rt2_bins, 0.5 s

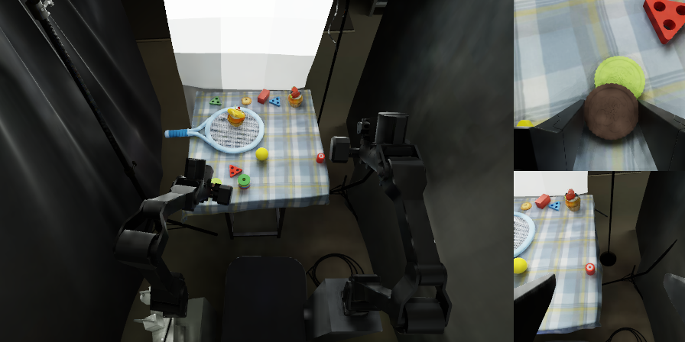R 352 -254 284, 76 1 -65, -2 -100 -3, 86. L 370 182 15, 55 -14 -82, -24 -97 1, 38. Camera -132 23 927, 53 0 -85, -1 -100 0

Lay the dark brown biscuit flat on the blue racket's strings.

0 128 128 128 128 128 128 0 136 126 149 128 130 131 172
